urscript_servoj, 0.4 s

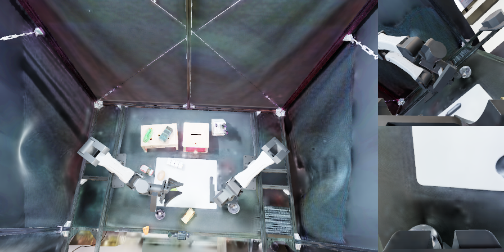R joints 44 75 39 -45 -10 44, -170 -276 30, -24 0 -97, 97 -4 -24, 3. L joints -36 78 25 50 -26 42, -119 13 163, -12 -99 -5, -71 12 -69, 47. Camera -277 -31 1345, 39 1 -92, 2 -100 0
servoj([0.7739, 1.3035, 0.6756, -0.7806, -0.1811, 0.7662]) # right
rq_move(243) # right
servoj([-0.6225, 1.3617, 0.4390, 0.8663, -0.4508, 0.7325]) # left
rq_move(92) # left

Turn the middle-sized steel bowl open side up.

servoj([0.7760, 1.2636, 0.7375, -0.8707, -0.1818, 0.7680]) # right
rq_move(255) # right
rq_move(87) # left
